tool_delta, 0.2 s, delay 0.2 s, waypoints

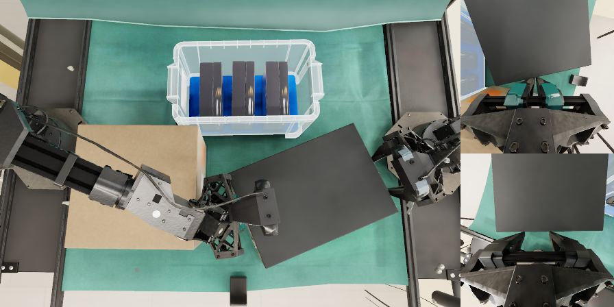R 323 665 84, -42 89 -17, -37 0 93, 60. L 9 655 2, 36 93 4, 17 -2 -99, 0. Camera 768, -1 98 20, 100 1 0

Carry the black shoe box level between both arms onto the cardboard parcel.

R504500502500500500500 L503496503503504497500
